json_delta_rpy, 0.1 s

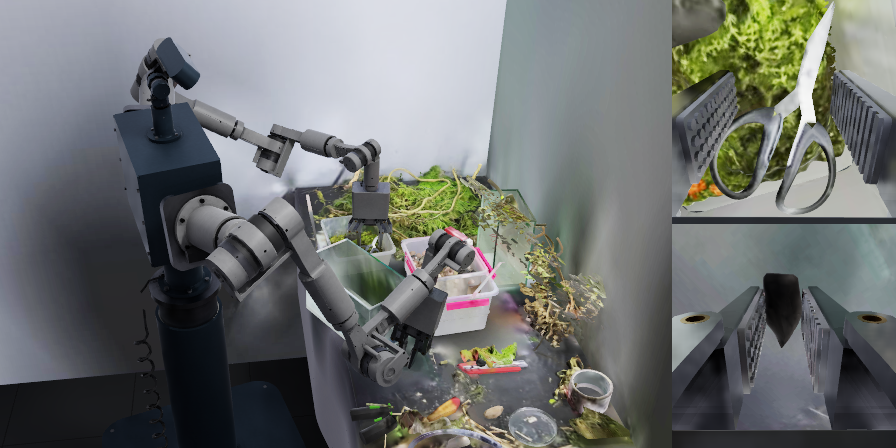R 391 -270 23, -17 0 -98, 60 -79 -11, 18. L 487 154 46, 7 15 -99, 90 -43 0, 48. Camera -264 -1452 1315, 31 76 -56, 93 -38 0

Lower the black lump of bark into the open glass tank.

{"right": {"grip": 0.00}, "left": {"position": {"x": 2.1, "y": 0.5, "z": 1.0}, "rotation": {"roll": -0.1, "pitch": 0.0, "yaw": -2.8}, "grip": 0.42}}
